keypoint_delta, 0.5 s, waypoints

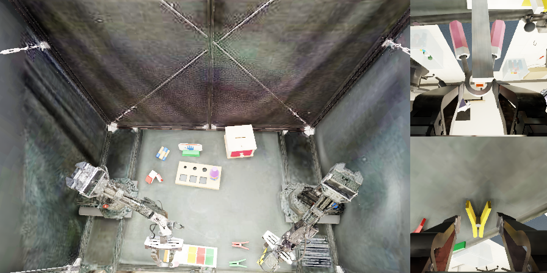R 286 1203 -7, -26 93 -26, 70 0 -72, 48. L -181 1085 -48, -3 69 -72, 100 -3 -7, 38. Camera 1239, -1 90 44, 100 1 0

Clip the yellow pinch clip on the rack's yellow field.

R500500500497500503503500497 L501500513463502503538500497
